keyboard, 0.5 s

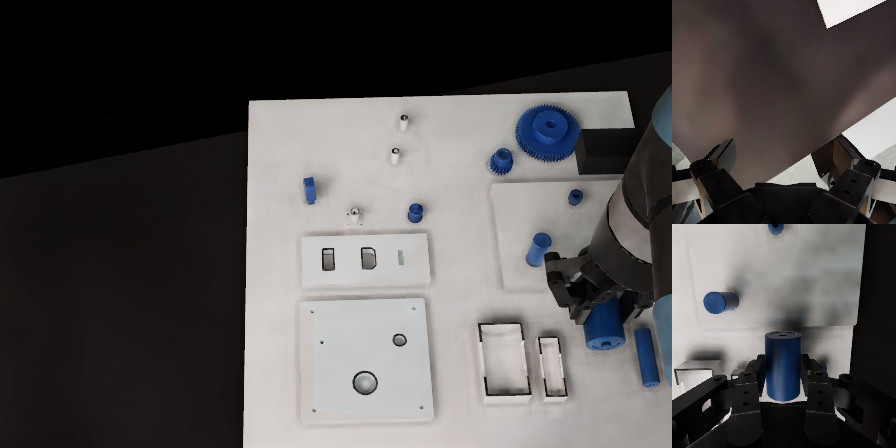R 230 742 318, 0 100 0, 100 0 2, 31. L -244 481 63, 2 100 0, 92 -2 -39, 85. Camera 789, 0 88 47, 100 0 0

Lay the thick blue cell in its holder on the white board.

R> a34 r19 s17 x30
